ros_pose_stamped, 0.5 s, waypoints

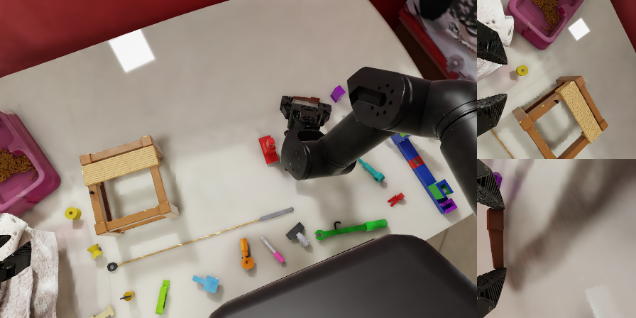R 489 -287 6, 58 -40 -71, 54 84 -3, 74. L 317 430 241, 41 -29 -86, -57 -82 0, 40. Camera 168 29 942, 23 -8 -97, -33 -94 0
right_pose: {position: {x: 0.4893, y: -0.2873, z: 0.0061}, orientation: {x: 0.253, y: 0.890, z: -0.120, w: 0.359}}
right_gripper: {position: 0.0737}
left_pose: {position: {x: 0.3168, y: 0.4295, z: 0.2408}, orientation: {x: 0.920, y: -0.291, z: 0.249, w: 0.080}}
left_gripper: {position: 0.0404}

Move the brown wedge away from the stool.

right_pose: {position: {x: 0.4893, y: -0.2873, z: 0.0061}, orientation: {x: 0.252, y: 0.891, z: -0.120, w: 0.359}}
right_gripper: {position: 0.0877}
left_pose: {position: {x: 0.3169, y: 0.4294, z: 0.2406}, orientation: {x: 0.921, y: -0.288, z: 0.251, w: 0.080}}
left_gripper: {position: 0.0403}
